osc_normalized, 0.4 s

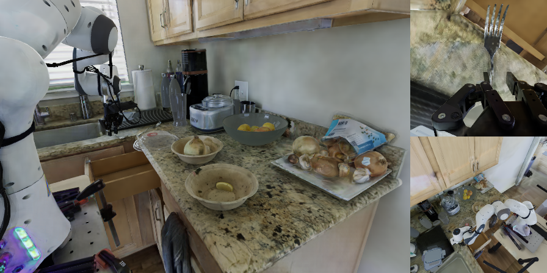R 293 680 26, -10 11 -99, -88 -47 4, 35. Camera 121 -493 402, 50 78 -36, 83 -55 -4

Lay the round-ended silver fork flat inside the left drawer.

[0.001, 0.001, -0.007, 0.003, 0.000, -0.003, 0.29]
